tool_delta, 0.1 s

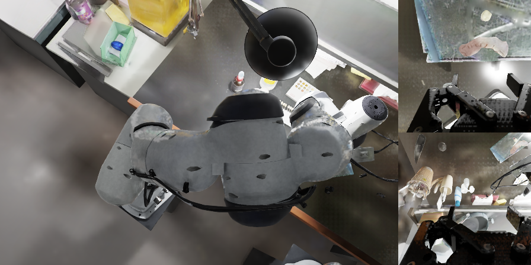R 591 627 64, 28 88 39, -82 1 57, 88. L 426 995 266, 0 100 1, -99 0 -13, 84. Camera 1206, 0 96 29, 100 0 0

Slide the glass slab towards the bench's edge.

L502498506500500500499
